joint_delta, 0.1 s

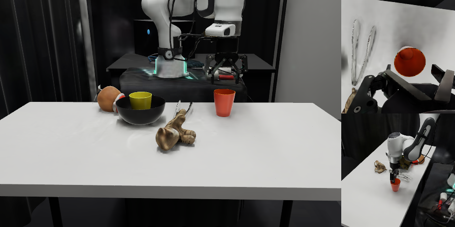R joints 16 9 11 -143 -9 152 26, 416 218 116, 1 0 -100, -14 99 0, 85. Camera 1425 80 373, -94 -5 -34, -5 100 -1

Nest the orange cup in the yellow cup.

R501511498500490511508500
